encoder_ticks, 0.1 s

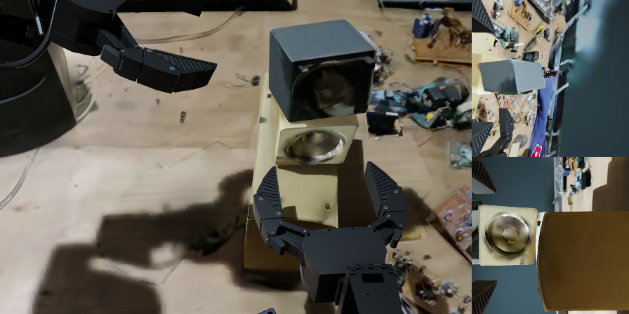R joints -57 -59 92 -126 114 12 73, 533 -151 220, 99 0 -16, 0 100 1, 108. L joints -78 19 -50 -54 34 30 -72, 604 -42 354, 1 -91 -41, -100 -4 7, 108. Camera 154 -25 787, 57 -4 -82, -7 -100 0
1404,1372,3097,619,3345,2187,2883,108,1163,2263,1476,1430,2435,2387,1227,108

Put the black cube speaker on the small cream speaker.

done
